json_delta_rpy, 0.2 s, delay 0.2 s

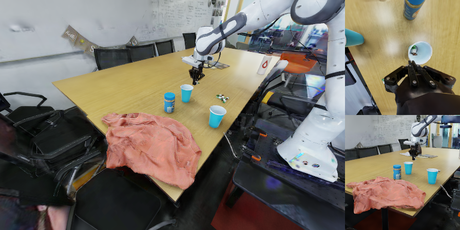R 657 -131 160, 3 4 -100, 97 -23 2, 9. Camera 257 697 565, 45 -65 -61, -80 -60 4

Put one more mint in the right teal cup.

{"arm": {"position": {"x": 9.5, "y": 8.2, "z": -0.6}, "grip": 0.01}}
